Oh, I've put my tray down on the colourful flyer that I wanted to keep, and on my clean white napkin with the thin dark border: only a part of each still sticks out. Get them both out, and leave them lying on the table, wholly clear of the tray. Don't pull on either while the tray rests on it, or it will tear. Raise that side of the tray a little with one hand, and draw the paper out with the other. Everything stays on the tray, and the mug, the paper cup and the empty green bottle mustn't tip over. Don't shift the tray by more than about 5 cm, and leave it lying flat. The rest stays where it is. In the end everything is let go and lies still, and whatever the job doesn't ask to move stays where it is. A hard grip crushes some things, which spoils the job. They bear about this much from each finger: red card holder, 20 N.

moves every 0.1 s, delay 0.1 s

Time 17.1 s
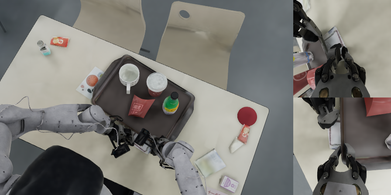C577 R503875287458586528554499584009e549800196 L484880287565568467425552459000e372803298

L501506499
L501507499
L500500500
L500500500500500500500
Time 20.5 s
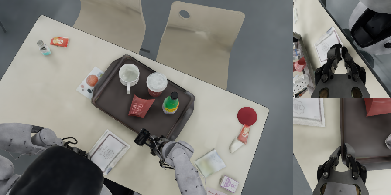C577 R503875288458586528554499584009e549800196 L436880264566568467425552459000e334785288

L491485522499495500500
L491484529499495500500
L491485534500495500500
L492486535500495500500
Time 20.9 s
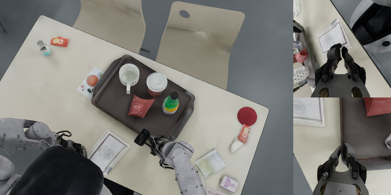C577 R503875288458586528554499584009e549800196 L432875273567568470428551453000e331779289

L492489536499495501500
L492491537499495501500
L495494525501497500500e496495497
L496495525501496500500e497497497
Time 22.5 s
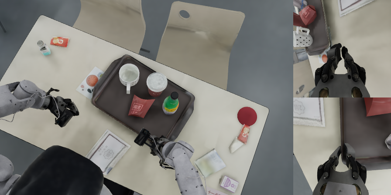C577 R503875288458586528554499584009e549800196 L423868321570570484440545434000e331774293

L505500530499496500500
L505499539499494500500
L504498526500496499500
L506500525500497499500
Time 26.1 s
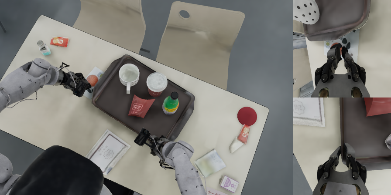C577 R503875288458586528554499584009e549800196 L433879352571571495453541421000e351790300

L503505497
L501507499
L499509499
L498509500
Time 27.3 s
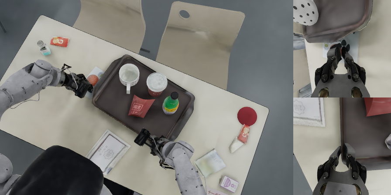C577 R503875288458586528554499584009e549800196 L434881351573568494455542421000e353791301

L471506503500504502500
L461506504500505503500
L456506503500505503500
L466506502500503503500
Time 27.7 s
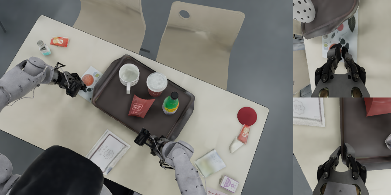C577 R503875288458586528554499584009e549800196 L425881352573568489450542425000e353790301

L466506500501503503500
L461506497501506502500
L466506498500504503500
L467506497500504503500
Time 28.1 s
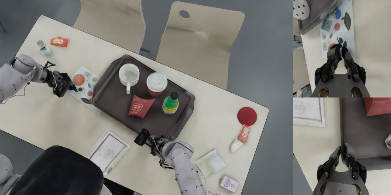C577 R503875288458586528554499584009e549800196 L414881351572568485445543429000e351788302

L461506492500507503500
L466506495500505503500
L467506493500505503500
L462506488500508503500
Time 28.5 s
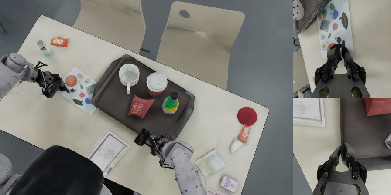C577 R503875288458586528554499584009e549800196 L404881349570568479439543434000e351787302

L468506490500506503500
L468506489500506503500
L466506486499507503500
L469506488499505504500
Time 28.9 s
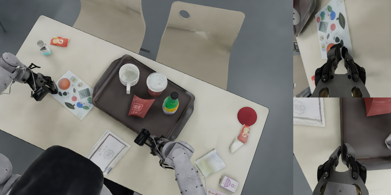C577 R503875288458586528554499584009e549800196 L393881345568568472432544441000e351787302

L476506490500505503500
L477505489500505503500
L483505492499502503500
L489498495
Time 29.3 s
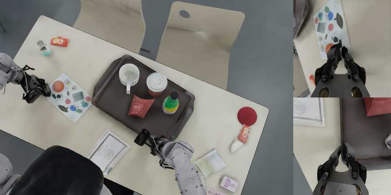C577 R503875288458586528554499584009e549800196 L387881343566568468428543445000e350786302

L492492496
L495487497
L498484498
L499490500
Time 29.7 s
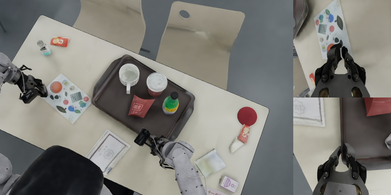C577 R503875288458586528554499584009e549800196 L384878341564569467427541445000e346783301

L500496501
hold
hold
hold
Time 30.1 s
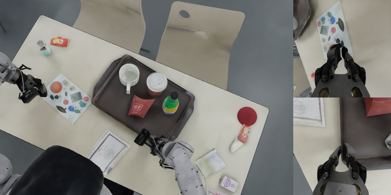C577 R503875288458586528554499584009e549800196 L384876341564569466427541445000e344781301

hold
hold
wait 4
L504501501501496500500
L509502502501492500500
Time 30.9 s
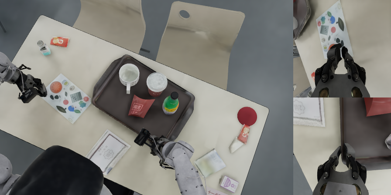C577 R503875288458586528554499584009e549800196 L385876342564570468428541444000e343781301

L516506500500487501500
L522509501500483501500
L516510497500487500500
L508510495499492500500
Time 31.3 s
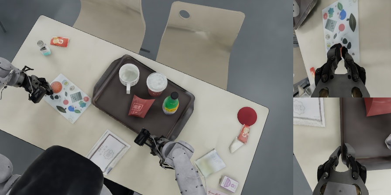C577 R503875288458586528554499584009e549800196 L391878344569571483440542431000e339780297

L502510497499496500500
L501510498
L497508499
L493505499
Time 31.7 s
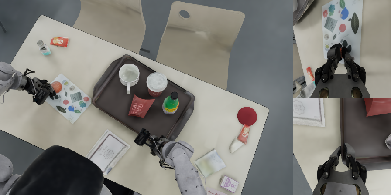C577 R503875288458586528554499584009e549800196 L393881344570570487444542428000e338781296

L484505500
L476505501
L469505502
L465505503
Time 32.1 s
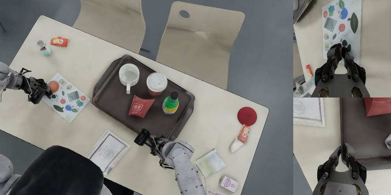C577 R503875288458586528554499584009e549800196 L387881345571569486445542428000e339782296

L471505502
L479505501
L489498499
L493492498
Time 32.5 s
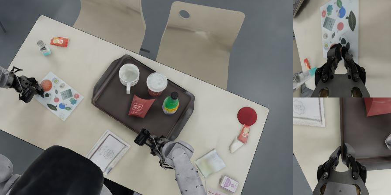C577 R503875288458586528554499584009e549800196 L379881346570570487445542428000e339782296

L497486498499497501500
L500485499498493500500
L497473496497489500540
L493462495496486500540
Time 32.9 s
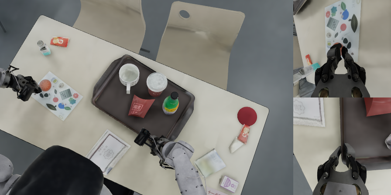C577 R503875288458586528554499584009e549800196 L377875347570571491450540423005e333775294

L488457493496485500540
L486458491496486500540
L487469490496490501530
L489480492497493501515
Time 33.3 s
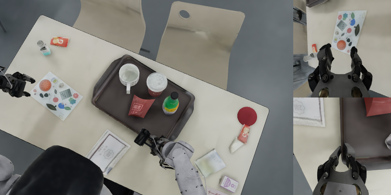C577 R503875288458586528554499584009e549800196 L373858345571570503468536412062e323759287

L495491494498497500500
L497499496
L500502497
L500502498
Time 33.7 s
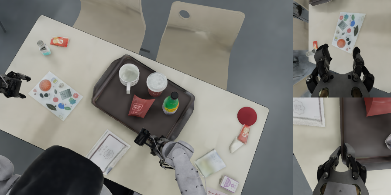C577 R503875288458586528554499584009e549800196 L371854344571571505472534410071e321753285

L500502498
L500501498
L500501498
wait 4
R500503500
R500506500
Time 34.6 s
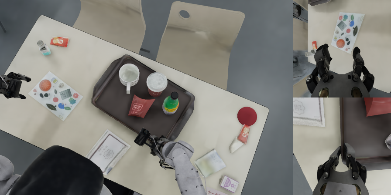C577 R503875288458586529554499584009e549801196 L371854344571571505472534410071e321753285

R499509499
R499510498
R499509497
R498508497
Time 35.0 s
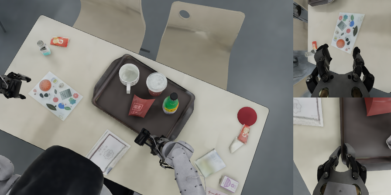C577 R503877288458586529554498584009e549801196 L371854344571571504472534410071e321753285

R498509497
R499507498
R499506498
R499505498
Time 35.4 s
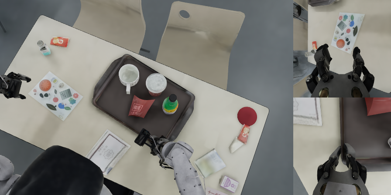C577 R503880288458586529555498584010e548802197 L371854344571571504472534410071e321753285

R498504498
R498502498e503497502
R499502498e503497501
R500501498
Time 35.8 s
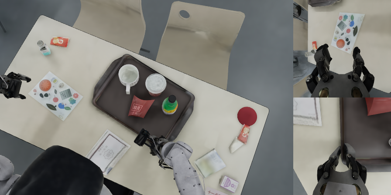C577 R503881288458586529555499584010e548802197 L371854344571571504472534410071e321753285

R500501498
R500501498
R500501498
hold
R500500499500500500526
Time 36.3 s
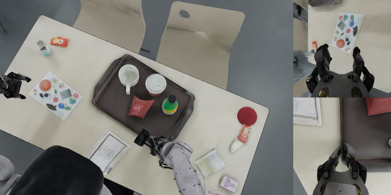C577 R503881288458586529554499584010e549802197 L371854344571571504472534410071e321753285

R500498499500500500526
R500494500500500500520
R501491501
R504480501501500500538
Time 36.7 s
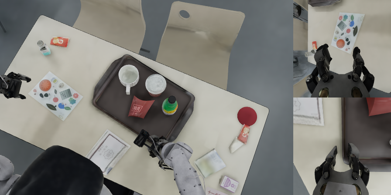C577 R502879287457586528554500584034e550800196 L371854344571571504472534410071e321753285

R506471500501500499537
R513464496501500499525
R518461492501500500507
R527466487
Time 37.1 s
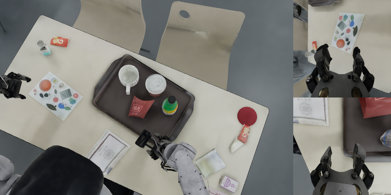C577 R506866284457586528554501584071e553794192 L371854344571571504472534410071e321753285

R531471484
R524482489
R513491495
R506496497
